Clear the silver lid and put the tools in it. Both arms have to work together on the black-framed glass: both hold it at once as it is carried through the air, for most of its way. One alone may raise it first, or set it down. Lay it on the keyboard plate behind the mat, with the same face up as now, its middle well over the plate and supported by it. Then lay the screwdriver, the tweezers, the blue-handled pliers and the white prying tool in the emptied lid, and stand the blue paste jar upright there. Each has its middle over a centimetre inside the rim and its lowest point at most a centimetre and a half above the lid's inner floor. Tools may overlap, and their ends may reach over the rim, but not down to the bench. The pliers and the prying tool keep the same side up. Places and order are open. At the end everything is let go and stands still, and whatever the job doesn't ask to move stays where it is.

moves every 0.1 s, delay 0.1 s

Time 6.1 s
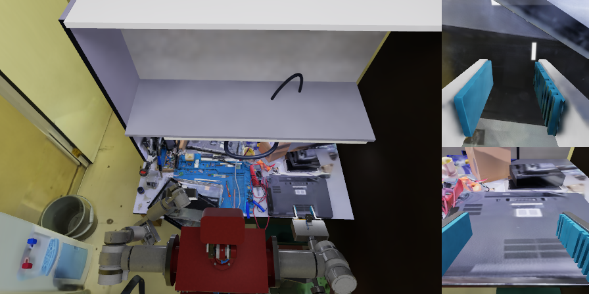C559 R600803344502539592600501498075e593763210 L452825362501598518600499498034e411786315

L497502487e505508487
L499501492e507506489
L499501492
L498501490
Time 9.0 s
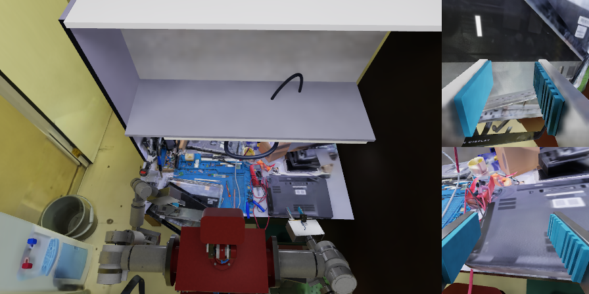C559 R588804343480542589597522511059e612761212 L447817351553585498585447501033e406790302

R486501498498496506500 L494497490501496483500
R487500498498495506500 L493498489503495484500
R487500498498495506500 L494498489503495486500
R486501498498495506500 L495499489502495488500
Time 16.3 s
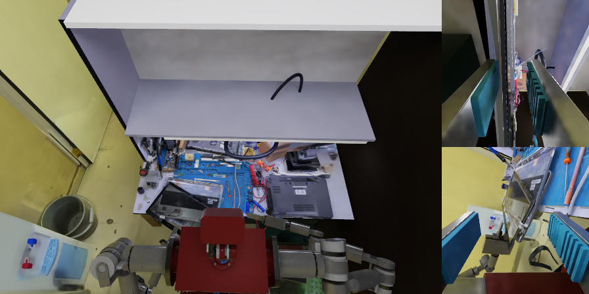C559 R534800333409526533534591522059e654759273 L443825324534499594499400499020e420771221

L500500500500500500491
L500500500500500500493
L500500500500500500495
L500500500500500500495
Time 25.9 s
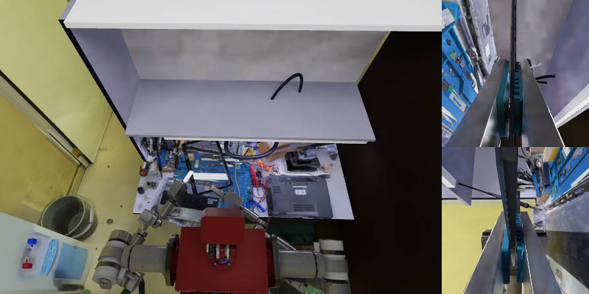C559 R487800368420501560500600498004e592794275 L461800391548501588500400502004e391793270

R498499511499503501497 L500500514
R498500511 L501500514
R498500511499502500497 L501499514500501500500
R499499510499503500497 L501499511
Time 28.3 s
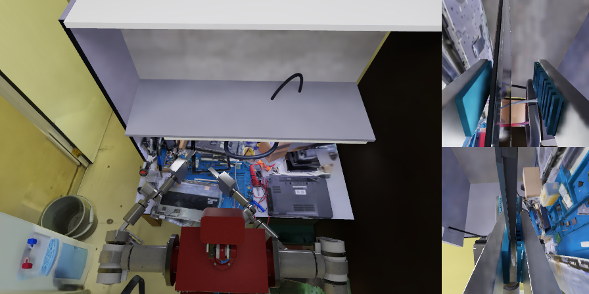C559 R484802396432506573501600492004e570790285 L461800419554504584499400506033e386786302

R500501504 L493500488
R500501504498501501497 L492501488
R501500504 L492501489
R500500503 L494501491
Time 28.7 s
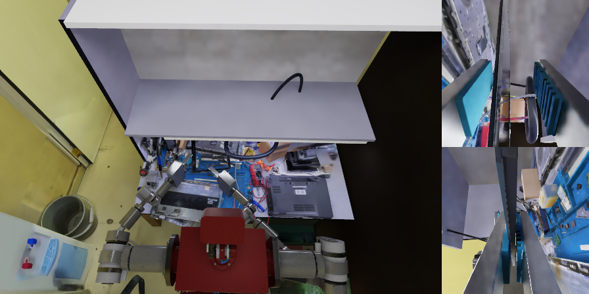C559 R484802397432507573501600491004e570790287 L458800414554505584499400506033e382787297

R501501505498500501497 L494501491
R501502508 L493500489
R501502508498500501497 L493500488
R501502508 L493501488
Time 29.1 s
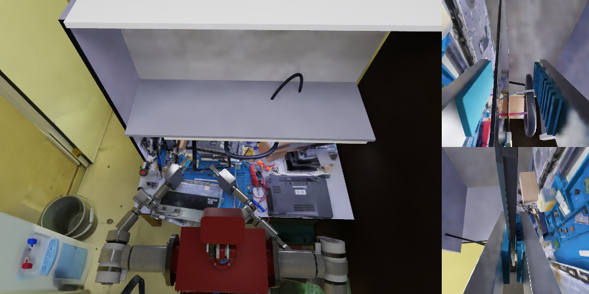C559 R485804400433509573500599489004e570789289 L455800409554504584499400506033e379786292

R501502508498500501497 L492500488
R501502508497500501497 L492500488
R501502508 L493500488
R500501506 L494501491
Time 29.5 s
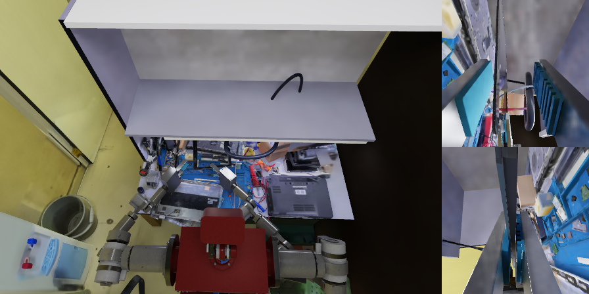C559 R485805403433510573501599487004e571788293 L452800405554505584499400506033e376786288

R500501506498500501497 L495497492
R501502507497501501497 L495492492
R501502507 L494492492
R500502507498500501497 L494492491
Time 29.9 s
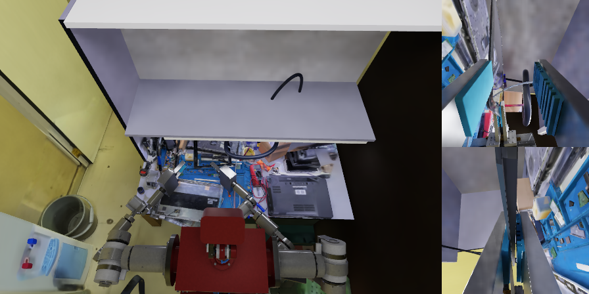C559 R486806406433512573501599485004e570787295 L449797401554504584499400506033e373785284

R501501508 L494492491
R501501508498500501497 L495492492
R501502508 L495493491
R501502507498500501497 L494492491
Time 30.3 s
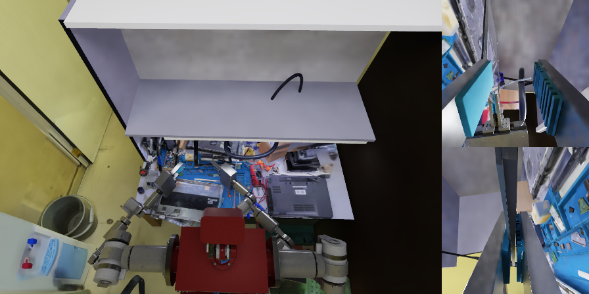C559 R486808410433514573500598482004e571786300 L447793397554504584499400506033e369783281

R500505508 L496496496e491494499
R500508509 Le495496502
R500508510 Le496497503
R499507510 Le496497502
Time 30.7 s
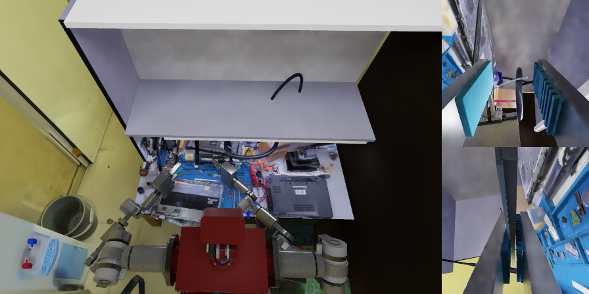C559 R487811413433515573501598481004e570784303 L446791396553504584499400506033e368782280

R499505507 Le496497502
R500501503499500501540
R500499501499500501540
R500499501499501501540
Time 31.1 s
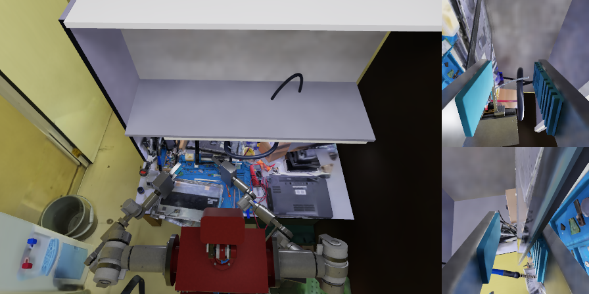C559 R486812415433514572501598482033e569782306 L446792396554505584499400506033e367781280

R500500500499501501532
R500500500499500502515e504499503
Re504499504
hold
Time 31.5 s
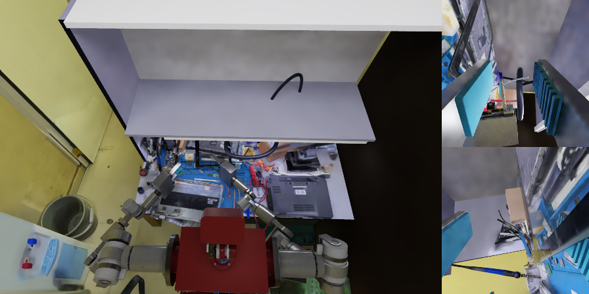C559 R486813415433514573500598481074e569781307 L446792396553505584499400506033e367781280

hold
hold
R498505500497499494500
R497509501495499488500
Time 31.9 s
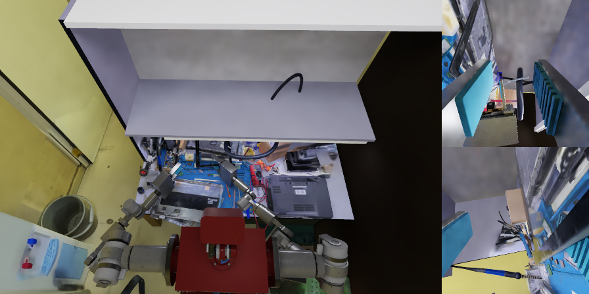C559 R486813415433516572501598480074e569781307 L446792396553505584499400506033e367781280

R497510502495499487500
R496509501495499488500
R496509501495498487500
R496508501495498487500
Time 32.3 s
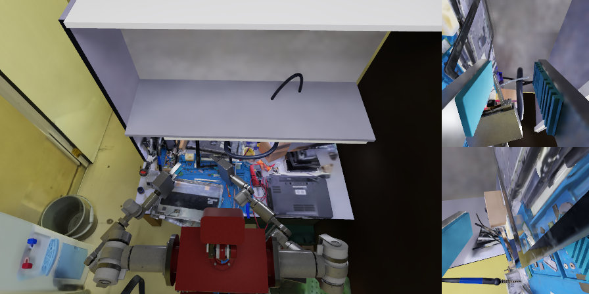C559 R485818416437535569520594472074e567780308 L446792396553505584499400506033e367781280

R502504496497499493500
R506500490
R509502489
R509501489e520509497
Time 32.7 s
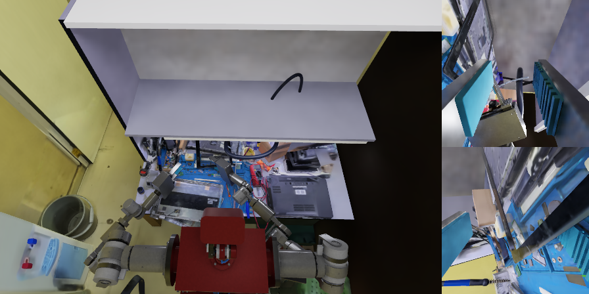C559 R486819414439542567529591469074e568780308 L446792396553505584499400506033e367781280

R508501489e522508498
R509503489
R509502489
R508502488
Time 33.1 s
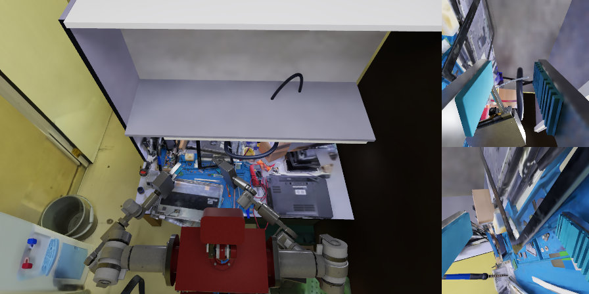C559 R491818410439542567528591469074e575784306 L446792396553505584499400506033e367781280

R506502491
R502496493500499500477e511502501
R499491493500499500477e511501503
R499490492500499500492
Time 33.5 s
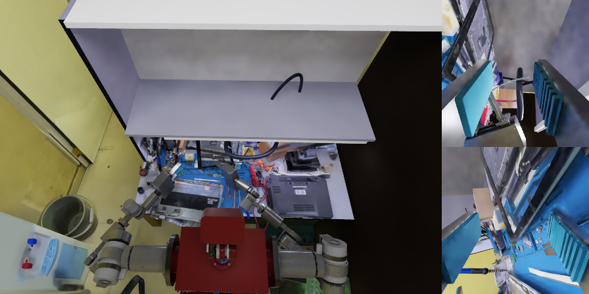C559 R493817407439542567528591469056e579786304 L446792396553505584499400506033e367781280

R499491492
R499493493
R498493494
R498495494e508498505
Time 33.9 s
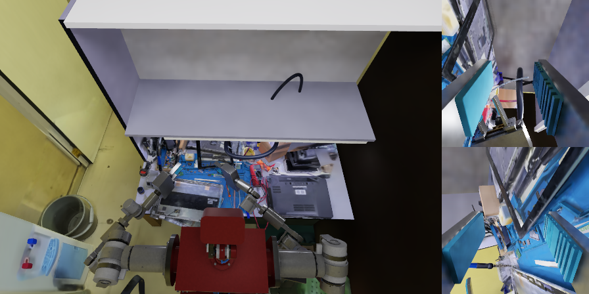C559 R493812404439542567528591469051e581786303 L446792396553505584499400506033e367781280

R498496494499500500476e509498506
R499496495500499499476
R498495495500499499492
R498496495
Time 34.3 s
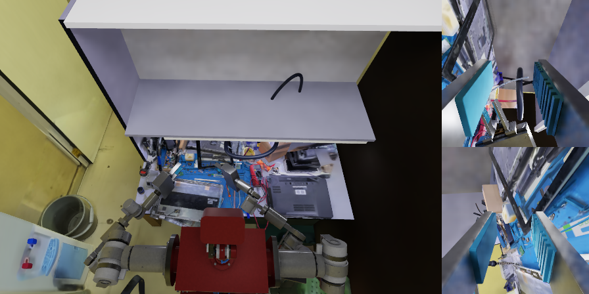C559 R493809403439542568528591469029e583786304 L446792396553505584499400506033e367781280

R498497495
R498498495
R498498496
R498499496e507498506
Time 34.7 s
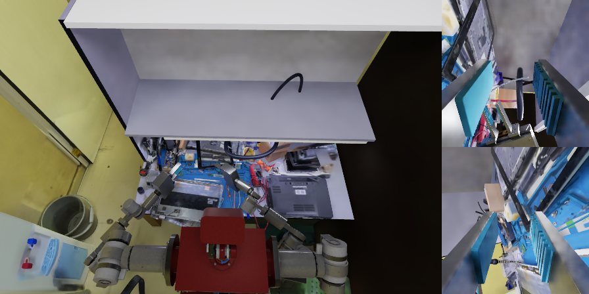C559 R493807402440542568528591469028e584786305 L446792396553505584499400506033e367781280

R498499496e508497506
R498499496
R498499496
R498500496
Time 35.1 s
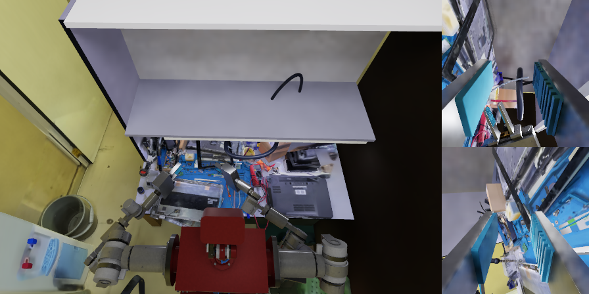C559 R493806401440542568528591469028e585785306 L446792396553505584499400506033e367781280

R498500496
R498500496
R498500496
R498500496e506498505
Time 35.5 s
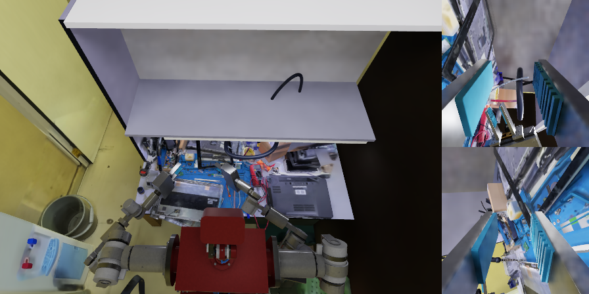C559 R493805401440542568528591469028e586785306 L446792396553505584499400506033e367781280

R498500497e507497506
R499500497
R498501496
R498501496
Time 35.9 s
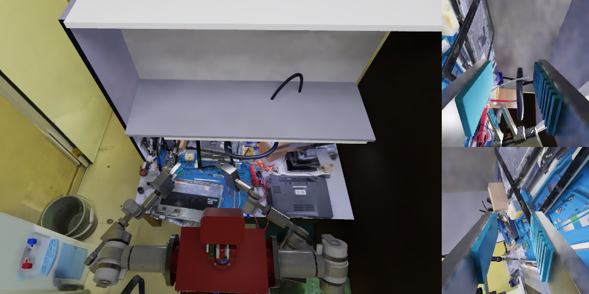C559 R493804401440542568528591469028e587785307 L446792396553505584499400506033e367781280

R498500496
R498501496
R498502497
R498502497
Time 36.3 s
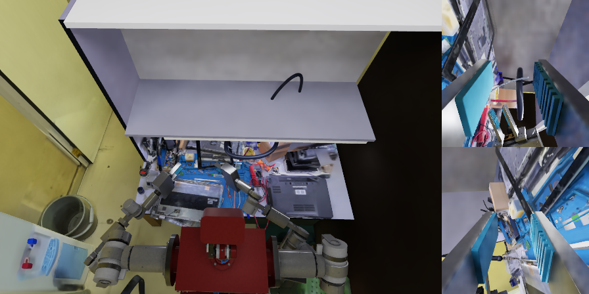C559 R493803400440542568528591469028e587785307 L446792396553505584499400506033e367781280

R498502497
R498503497
R499502498
hold
hold
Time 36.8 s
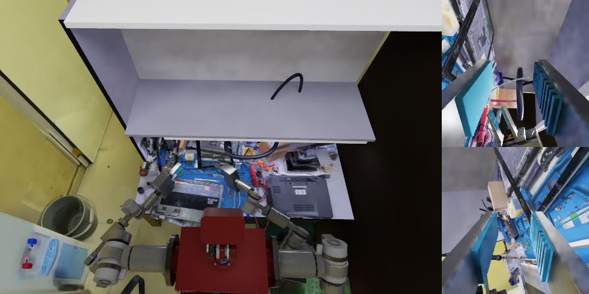C559 R493804400439542567528591469028e587785307 L446792396553505584499400506033e367781280

hold
R498501499500499498500e499499502
R494504496500496493500e498495509
R490508490500493487500e496489516
R489513484500489480500e493485522
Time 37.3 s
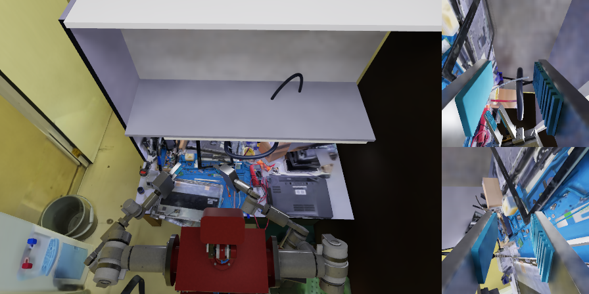C559 R491806397441549564540587470028e586782312 L446792396553505584499400506033e367781280

R492518478500485474500e491480526
R499521473500483470500e490476528
R510523471500481467500e490472528
R522522471500480465500e490470527
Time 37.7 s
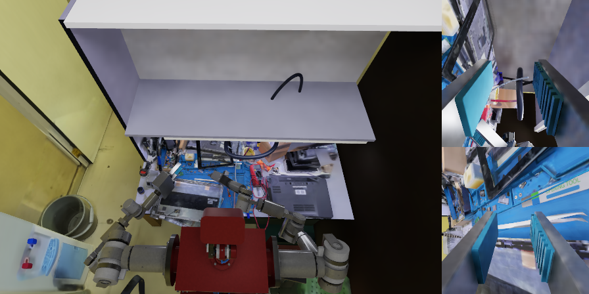C559 R490815388452571551576563483028e583774321 L446792396553505584499400506033e367781280

R532519474500480464500e489470524
R538514479499482466500e490472520
R539507484499485471500e492476516
R532503489499489478500e495482511
